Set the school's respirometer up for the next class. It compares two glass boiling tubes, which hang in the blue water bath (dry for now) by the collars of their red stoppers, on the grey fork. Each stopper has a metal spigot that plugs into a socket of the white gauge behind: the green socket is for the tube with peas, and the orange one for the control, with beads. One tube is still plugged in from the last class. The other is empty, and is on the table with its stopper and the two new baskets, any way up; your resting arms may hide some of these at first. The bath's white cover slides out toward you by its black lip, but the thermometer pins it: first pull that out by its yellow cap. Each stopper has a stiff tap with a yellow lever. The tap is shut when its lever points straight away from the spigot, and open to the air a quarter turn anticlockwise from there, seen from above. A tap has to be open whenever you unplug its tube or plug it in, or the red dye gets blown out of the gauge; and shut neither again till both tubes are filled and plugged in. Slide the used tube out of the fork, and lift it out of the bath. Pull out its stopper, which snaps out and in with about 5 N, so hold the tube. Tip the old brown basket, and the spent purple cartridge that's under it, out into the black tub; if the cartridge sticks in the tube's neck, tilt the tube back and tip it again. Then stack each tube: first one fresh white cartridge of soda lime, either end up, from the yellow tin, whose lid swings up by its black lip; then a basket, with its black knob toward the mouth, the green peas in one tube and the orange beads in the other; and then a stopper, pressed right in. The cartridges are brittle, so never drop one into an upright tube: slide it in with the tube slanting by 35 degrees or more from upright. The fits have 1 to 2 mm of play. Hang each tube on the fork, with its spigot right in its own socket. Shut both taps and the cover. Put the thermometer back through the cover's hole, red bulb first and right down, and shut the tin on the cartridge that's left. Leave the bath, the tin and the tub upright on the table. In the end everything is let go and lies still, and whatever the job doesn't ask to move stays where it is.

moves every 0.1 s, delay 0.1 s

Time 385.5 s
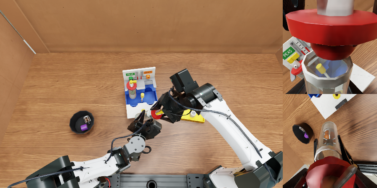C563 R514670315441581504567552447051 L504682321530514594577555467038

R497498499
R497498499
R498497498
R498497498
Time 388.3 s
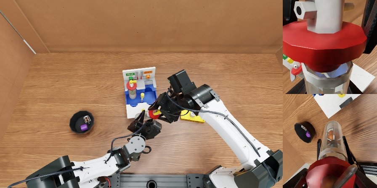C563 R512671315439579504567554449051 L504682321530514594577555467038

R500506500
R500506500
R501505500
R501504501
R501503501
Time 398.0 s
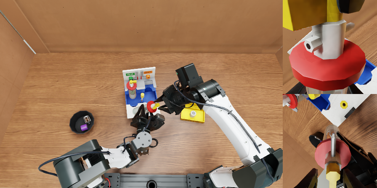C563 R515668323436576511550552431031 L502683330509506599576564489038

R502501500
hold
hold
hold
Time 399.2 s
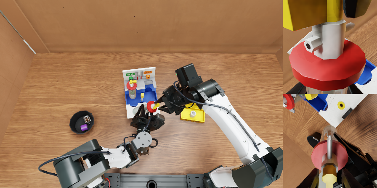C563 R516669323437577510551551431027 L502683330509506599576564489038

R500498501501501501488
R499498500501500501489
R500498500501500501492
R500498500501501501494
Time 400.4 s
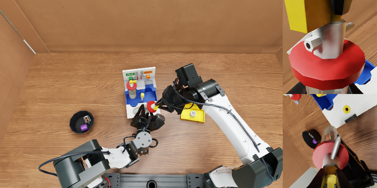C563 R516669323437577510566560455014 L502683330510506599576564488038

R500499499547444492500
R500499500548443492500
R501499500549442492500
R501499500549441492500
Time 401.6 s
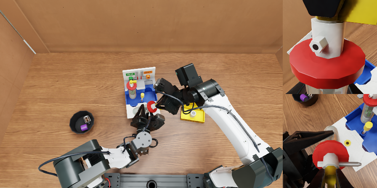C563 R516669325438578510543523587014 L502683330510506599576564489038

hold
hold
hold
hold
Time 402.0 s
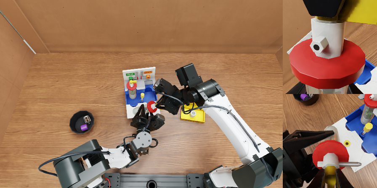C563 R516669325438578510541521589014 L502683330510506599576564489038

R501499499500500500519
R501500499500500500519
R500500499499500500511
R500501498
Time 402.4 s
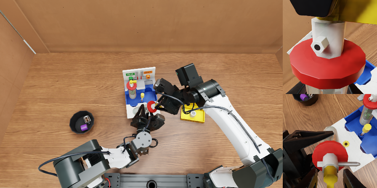C563 R516668325438578511541520589031 L502683330510506599576564489038

R500502499
R500502499
R506488499500501502500
R512474499502502504500 L501500501500499499490
R510473500503501504500
R514465498505500505500 L500500504500497497490
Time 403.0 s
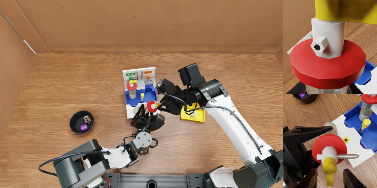C563 R519667324439578511543521588032 L502683330510506599576564489038

R521464494504499504500 L500499508500495494490
R522467494504499503500 L500498509500494493490
R524467494507499504500 L499494513501491491490
R527470490507499503500 L497491516501488489490
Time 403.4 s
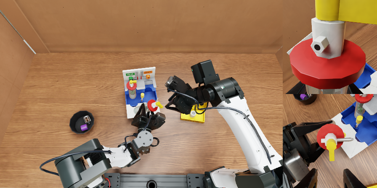C563 R527659322439578514545520587032 L503682331508505600579560491038

R529472490506499503500 L496491517501487489490
R528482488508499503500 L495488518501486487490
R529494487509499502500 L496485518501485486490
R530505483506499501500 L497483518502485485490
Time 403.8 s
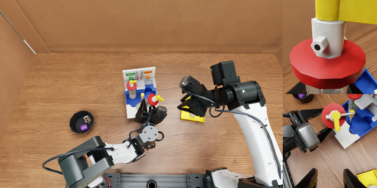C563 R538653319439577520547515587032 L504677335498504600586552500038

R525519482505499501500 L497482517503485485490
R520529484505499501500 L496484516502485485490
R518533484506500501500 L496486516502485486490
R511521489505499502500 L495490512502488488490
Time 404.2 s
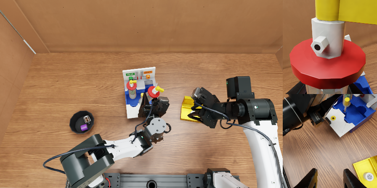C563 R548660312441576527550509586032 L505671340486503599591539511038

R510521491504499501500 L496494515503486486490
R512526493503500500500 L497497519503484484490
R509522493 L498499516502486486490
R503511496 L497509516503485483490
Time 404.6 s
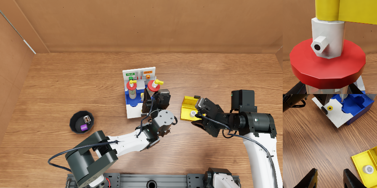C563 R552669308443576531552505585032 L506668344475504597593528522038

R499504499501497501500 L498519518505483481490
R499503500 L498532522505483480490
R499502500 L495539521505484482490
L494534517506486483490
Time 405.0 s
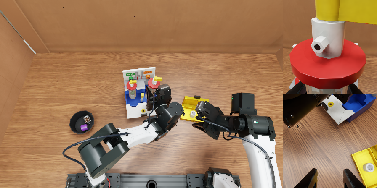C563 R553671308443576531551503586032 L507675350464508593593515534038

R498501500 L492533515505489487490
R498501500499500503500 L491535515504492491490
R498501500498500503500 L490532513502494496490
L491534510500496499490
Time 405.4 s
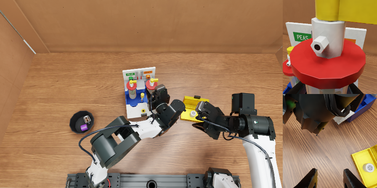C563 R553671307443576531550503586032 L507686354458511590591503542038

L493534507
L494533504
L494534503498498503490
L493531502498498503490
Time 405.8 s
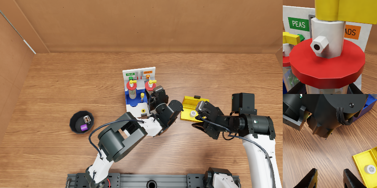C563 R553671308441575530550505586032 L507692357457510590590498543038

L492530501497498504490
L491528501496498505490
L491525500496498505490
L493522502497498504490
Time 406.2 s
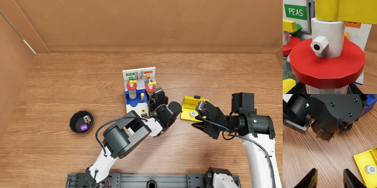C563 R553671308441575530550505586032 L507697357457510590590497544038

L495519504498498503490
L496518506499498503490
L497515506499498503490
L497512505498498504490
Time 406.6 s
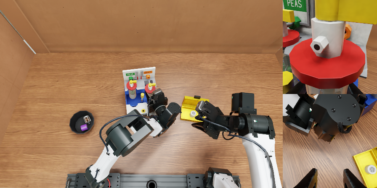C563 R553671308441575530550505586032 L507700358457510590590496544038

L498509505499498503490
L497507504
L497508503498498503490
L496508503498498503490
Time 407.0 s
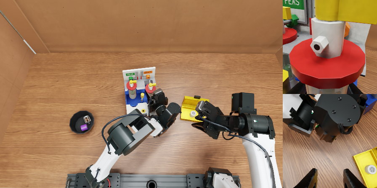C563 R553671308441575530550505586032 L507701359457509590590496544038

L496508503498498503490
L496507502
L497504501
L498501500
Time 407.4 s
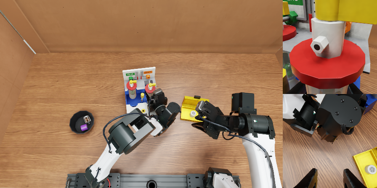C563 R553671308441575530550505586032 L507703359456510589590499544038

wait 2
L498501502
L498502504
L498503506
L498503507
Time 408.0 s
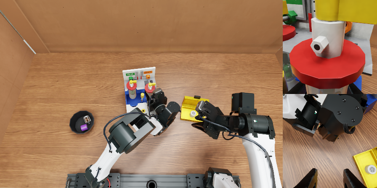C563 R553671308441575530550505586032 L506704360455509589589500545038

L499502508
L501501506
L502502506
L502502506
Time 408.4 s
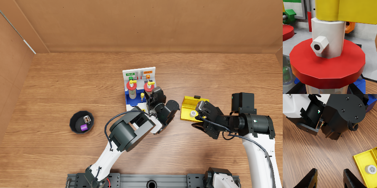C563 R553671308441575530550505586032 L505704362453509588588501547038

L502502505
L502501504
L502501503
L502500502
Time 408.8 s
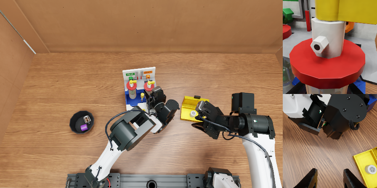C563 R553671308441575530550505586032 L505705363453509588588501547038

L502500502
L502500502
L502501501
L502501501
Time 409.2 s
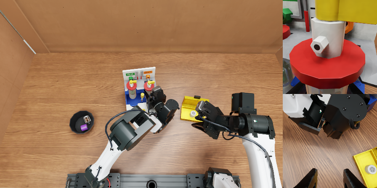C563 R553671308441575530550505586032 L505705364454509588589500546038

hold
hold
hold
hold
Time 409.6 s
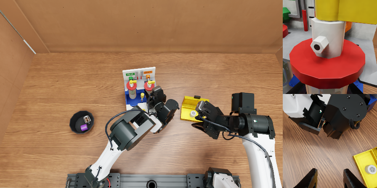C563 R553671308441575530550505586032 L505705364455510589589500545038

hold
L500500501
L499500504
L499500507
L498500509
L499499508
L500500507
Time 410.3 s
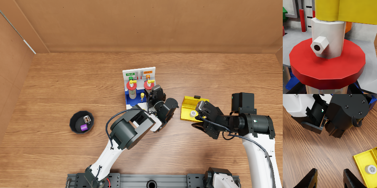C563 R553671308441575530550505586032 L505705366455509589589500545038

L499500507
L500500505
L500500503
hold
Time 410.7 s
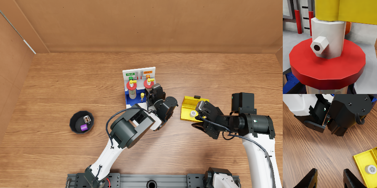C563 R553671308441575530550505586032 L505705368455510589589500546038

hold
hold
R502502511498503497500 L500500501500500500515
R504504521496507495500 L500500501500500500515
R508508533493513493494 L500500500500500501511
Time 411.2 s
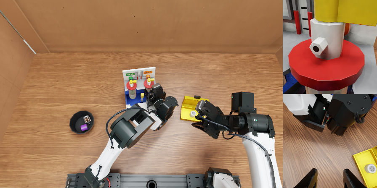C563 R553671309442576529551506586032 L505705368455509589589499545046

R510511538491518492494 L499502499
R508509527493515493500 L499504499
R509510528492517493495 L501502492
R511510533492519492495 L503499486
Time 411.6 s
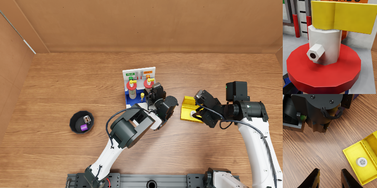C563 R556675319452583529563509577025 L505704368455509589589499545052

R509508529494516494500 L503499486
R510511529493518493500 L504495481
R510510534493519492500 L507489476
R508507530495515493500 L505487478
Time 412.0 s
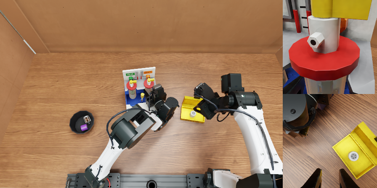C563 R559679326461588528574511567022 L506705367455509589589502545052

R510511528493517493494 L507478475503499496500
R510510529493518492494 L508474471503499496500
R512512535491520491491 L512468468505499493500
R514515536490522490494 L514464468506500490500
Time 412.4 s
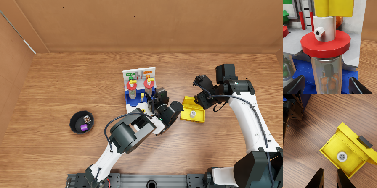C563 R563682337473593525586511550015 L509703359456511589590507544052

R516515536491523490500 L509462471504501484500
R516514536491523490500 L505461475502502479500
R517514537491523489500 L496457485503500469500
R517516539491523489500 L492457494502499462500
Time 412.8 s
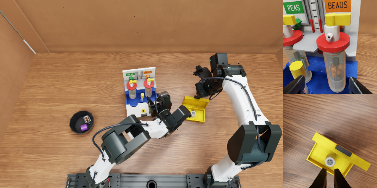C563 R568687349486597517595509530010 L510697350457518589590512541052

R512512527494517491500 L495467498504499467500
R507511523498513494495 L495474501501498468500
R503509522500510495495 L492480499495498471500
R501513514499507496495 L489479501493497469495
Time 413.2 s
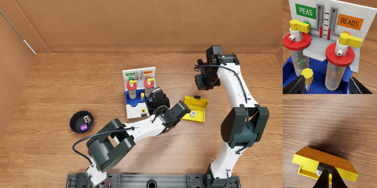C563 R572692358495599512599504513003 L507690348462533587590492542052

R500519502496504497500 L490473504494495465495
R499515497497502498500 L490475505493494466495
R498511497498501498500 L491480505491493468500
R498511497498501498504 L492488506490492471500
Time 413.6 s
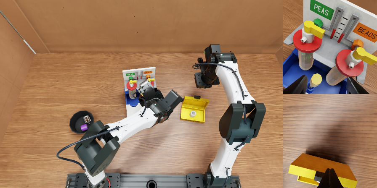C563 R573694360497599511600503508000 L501686350467553578583476551046

R498510498498500498500 L493494507489490472500
R498510498 L492493507489489473500
R498510498 L492492507489488473500
R498509498 L493493507489487474500
